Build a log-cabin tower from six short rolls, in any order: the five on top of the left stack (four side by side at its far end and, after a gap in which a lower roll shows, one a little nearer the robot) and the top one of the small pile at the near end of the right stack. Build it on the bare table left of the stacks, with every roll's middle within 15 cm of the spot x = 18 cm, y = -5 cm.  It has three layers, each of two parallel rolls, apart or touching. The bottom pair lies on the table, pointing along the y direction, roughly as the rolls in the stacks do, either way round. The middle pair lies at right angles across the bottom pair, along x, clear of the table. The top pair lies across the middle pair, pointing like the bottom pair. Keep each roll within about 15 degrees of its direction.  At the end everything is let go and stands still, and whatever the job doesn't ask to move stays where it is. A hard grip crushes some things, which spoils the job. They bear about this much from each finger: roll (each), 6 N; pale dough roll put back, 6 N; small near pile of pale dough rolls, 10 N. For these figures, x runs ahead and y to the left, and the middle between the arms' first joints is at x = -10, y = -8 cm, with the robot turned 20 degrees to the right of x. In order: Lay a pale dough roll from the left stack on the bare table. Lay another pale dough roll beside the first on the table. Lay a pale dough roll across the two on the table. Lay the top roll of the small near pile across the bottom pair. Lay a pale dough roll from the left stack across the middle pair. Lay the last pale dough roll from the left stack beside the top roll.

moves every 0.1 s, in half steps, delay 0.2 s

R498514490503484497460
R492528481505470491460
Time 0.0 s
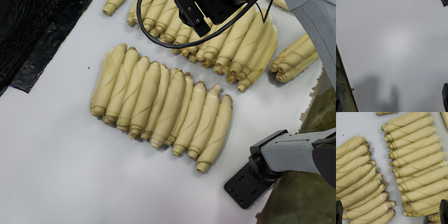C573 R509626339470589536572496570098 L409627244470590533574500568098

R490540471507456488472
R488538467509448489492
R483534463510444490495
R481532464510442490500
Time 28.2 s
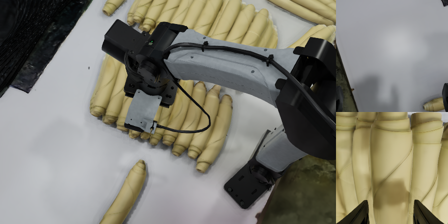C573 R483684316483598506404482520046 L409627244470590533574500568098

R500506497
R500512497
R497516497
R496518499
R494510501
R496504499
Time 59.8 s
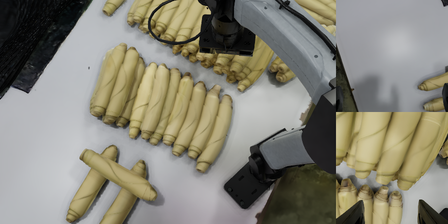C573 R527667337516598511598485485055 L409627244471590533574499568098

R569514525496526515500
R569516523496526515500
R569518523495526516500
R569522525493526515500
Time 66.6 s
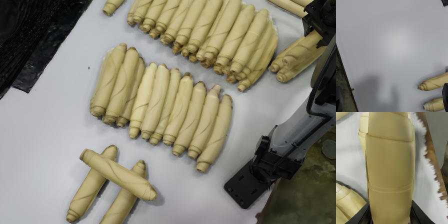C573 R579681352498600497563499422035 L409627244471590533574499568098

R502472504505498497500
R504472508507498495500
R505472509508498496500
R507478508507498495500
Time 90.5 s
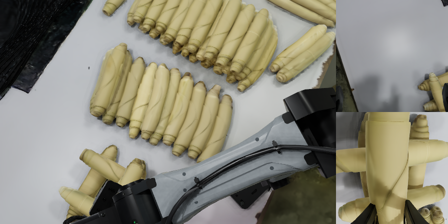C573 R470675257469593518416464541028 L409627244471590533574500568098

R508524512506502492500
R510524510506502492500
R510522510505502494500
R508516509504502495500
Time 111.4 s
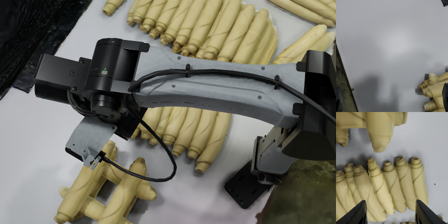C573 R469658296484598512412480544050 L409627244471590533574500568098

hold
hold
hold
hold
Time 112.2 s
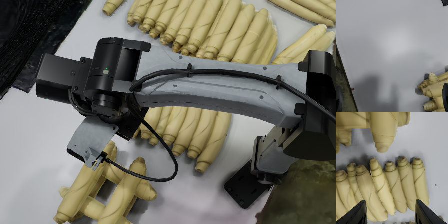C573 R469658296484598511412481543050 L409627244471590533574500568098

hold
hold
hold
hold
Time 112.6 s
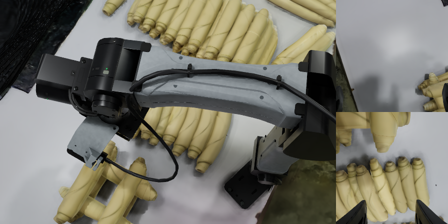C573 R469658296484598511412481543050 L409627244471590533574500568098

hold
hold
hold
hold
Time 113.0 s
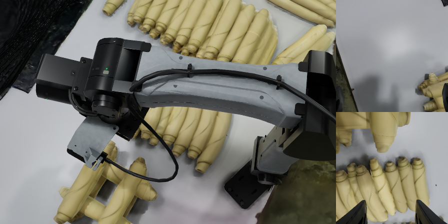C573 R469658296484598511412481543050 L409627244471590533574500568098

done
